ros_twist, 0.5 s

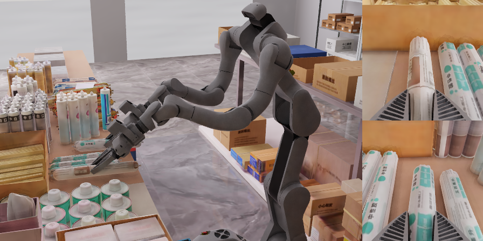R 695 -84 55, 79 -6 -61, -7 -100 0, 36. L 783 165 56, 79 -2 -62, -3 -100 0, 33. Base. Camera 917 1751 825, -28 -90 -34, -95 30 0

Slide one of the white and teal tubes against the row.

right_twist: {linear: {x: 0.000, y: 0.000, z: 0.000}, angular: {x: 0.00, y: 0.00, z: 0.00}}
right_gripper: {position: 0.000}
left_twist: {linear: {x: 0.012, y: 0.135, z: -0.006}, angular: {x: -0.03, y: -0.01, z: -0.01}}
left_gripper: {position: 0.000}
cmd_vel: {linear: {x: 0.000, y: 0.000}, angular: {z: -0.004}}
